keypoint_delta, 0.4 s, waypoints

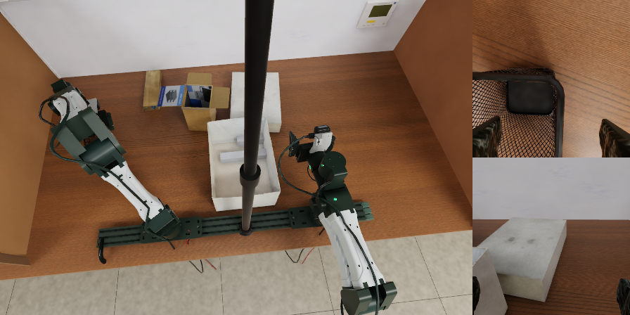R 213 702 450, -21 8 98, 98 5 20, 93. L -511 784 517, -12 97 21, 93 4 36, 69. Camera 890, -1 89 46, 100 2 0

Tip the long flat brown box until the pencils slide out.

R500500500 L515467510511497514480494511
